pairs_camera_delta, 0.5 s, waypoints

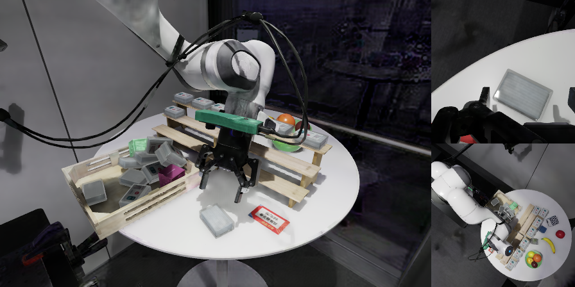R 7 119 546, -27 96 -1, -86 -24 45, 83. Camera 453, -1 -87 -49

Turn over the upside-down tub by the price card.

position x=+25 y=+12 z=+20 rotation rx=-7.5 ry=+22.0 rz=+21.8 grip=+1
